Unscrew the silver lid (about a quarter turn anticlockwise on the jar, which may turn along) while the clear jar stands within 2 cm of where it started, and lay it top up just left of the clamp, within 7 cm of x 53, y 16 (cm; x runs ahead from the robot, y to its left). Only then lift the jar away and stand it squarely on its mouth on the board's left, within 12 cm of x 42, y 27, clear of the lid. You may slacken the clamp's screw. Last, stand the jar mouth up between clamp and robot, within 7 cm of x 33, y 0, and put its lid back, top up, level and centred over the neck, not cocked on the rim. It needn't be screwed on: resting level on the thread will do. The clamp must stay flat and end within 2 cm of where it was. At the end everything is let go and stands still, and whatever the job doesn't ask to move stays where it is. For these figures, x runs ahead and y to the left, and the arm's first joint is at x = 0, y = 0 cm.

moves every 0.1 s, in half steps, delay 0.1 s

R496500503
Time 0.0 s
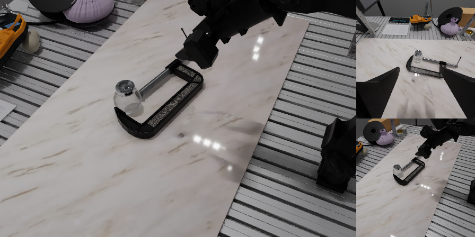C548 R502618403430564531540499592085

R485500507496506499500
R474504515493512495500
R460506522491516494500
R449514532488522490500
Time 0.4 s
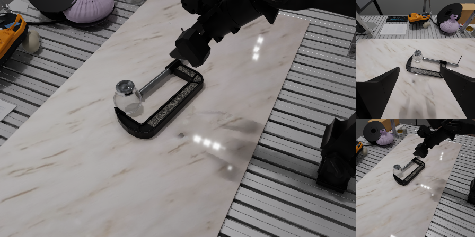C548 R497620406434568533546501589085

R440520536486526491500
R432530538486530491500
R426540537487532488500
R422548538487534488500
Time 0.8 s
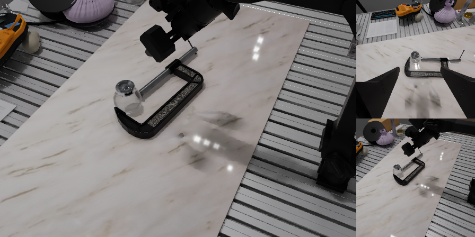C548 R483627413448576538563505578085

R423558535489534488500
R427566533492532489500
R432572528494532491500
R439574522498530492500
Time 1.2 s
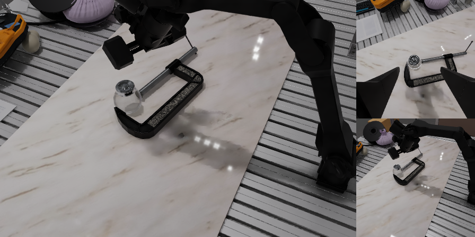C548 R468641419464583543579502561085

R449570518501528494500
R458566512501524494500
R469556510501520496500
R479542506502514498500
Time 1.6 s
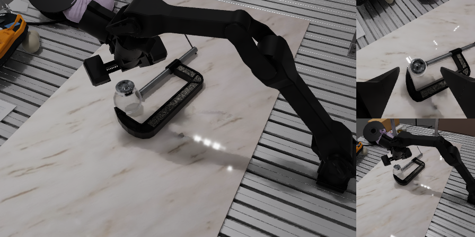C548 R461654422476584548587498548085

R487524505500508498500
R492506502
hold
R498496498
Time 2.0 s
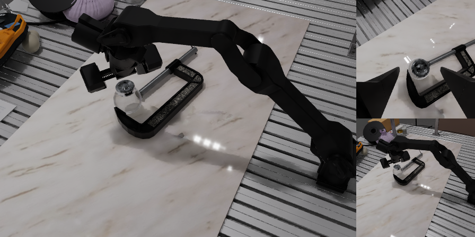C548 R459659422480585549590496544085

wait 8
R501506504500504500495
R501514506500506500495
R499518506500508500495
R501518506500508498495
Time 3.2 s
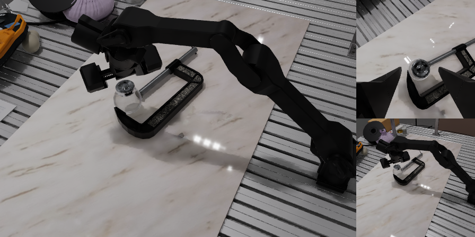C548 R458660423481585550591496542078

R499516506500506500495
R501514504498504500500
R500510502
R500508500500502498495
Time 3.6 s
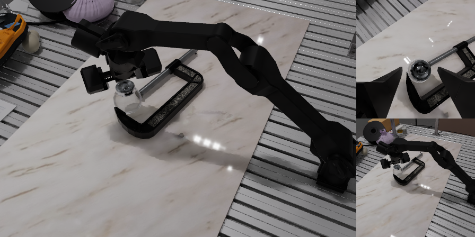C548 R458663424483585550592497538073

R500510502500502498495
R500512502500502500495
R500512502
R500512500500502498500
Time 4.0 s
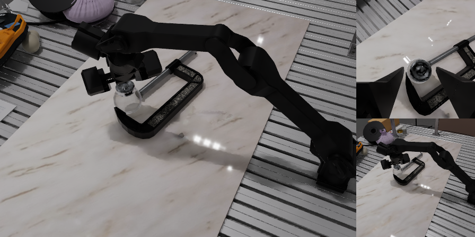C548 R458665424483585550593496537067

R502512500
R502510502
R500512500500502500500
R500508502
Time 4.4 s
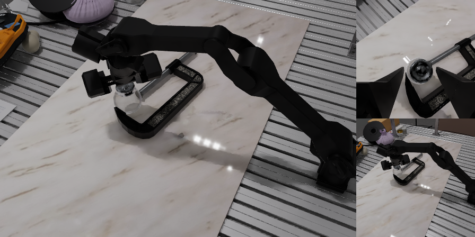C548 R459667424484585550593496536067

R500510500
R500510500
R500508500
R502506500
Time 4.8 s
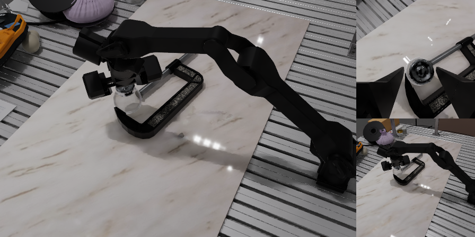C548 R459668425484585550593496535067

hold
R500500500500500500495
R500502500500500498495
R500500500500502500495
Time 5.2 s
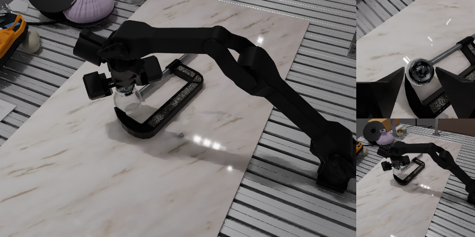C548 R458668425484585550593496535058

R500502500500500500495
R500500500500500500495
R500500502500500500495
R498498498500500500495
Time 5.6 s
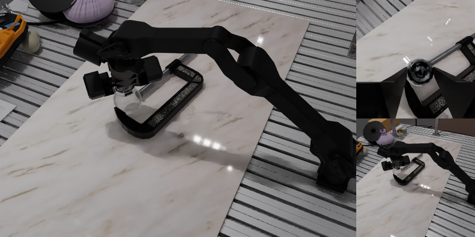C548 R459669425485585550594496535053

R500500498500500500495
R500498500500500500495
R500502500500500500495
R500500500500500500495
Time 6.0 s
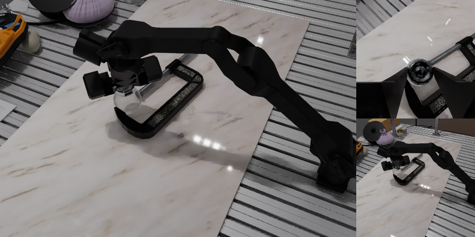C548 R459669425485585550594496535050

R502500500500500500509
hold
hold
hold
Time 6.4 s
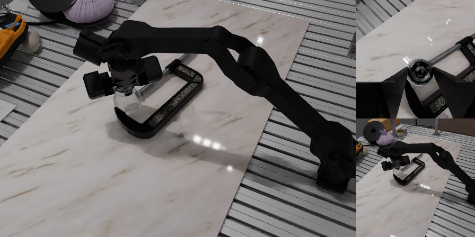C548 R459669425485585550594496535051

hold
R500500500500492500500
R498500500500486500500
R498502500500474498500
R500502500500466500500
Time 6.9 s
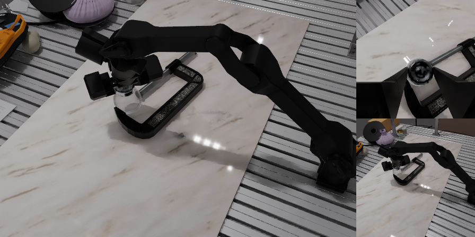C548 R459669425480585549590496543051

R500502500500462500500
R498502500500462500500
R498500498500462500500
R497500496500462500500
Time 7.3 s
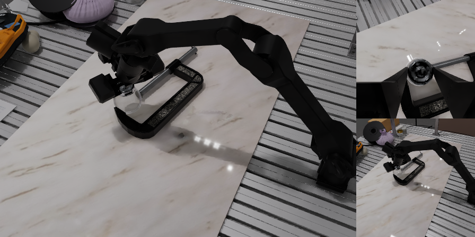C548 R459669424468585541576497565051

R500500500500462500500
R500500500500464500500
R500500498500464500500
R500502498500462500500
